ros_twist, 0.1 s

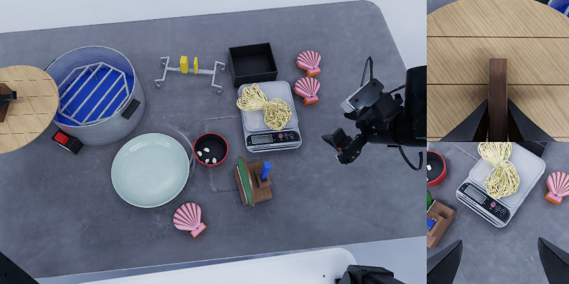R 308 -288 210, 45 34 -82, 60 -80 0, 70. L 479 450 158, 46 -4 -89, -7 -100 1, 14. Camera 60 -22 763, 40 -2 -92, -10 -100 -2

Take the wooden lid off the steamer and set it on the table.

right_twist: {linear: {x: 0.000, y: 0.000, z: 0.000}, angular: {x: 0.00, y: 0.00, z: 0.00}}
right_gripper: {position: 0.072}
left_twist: {linear: {x: -0.069, y: 0.225, z: -0.083}, angular: {x: -0.01, y: -0.03, z: 0.46}}
left_gripper: {position: 0.001}
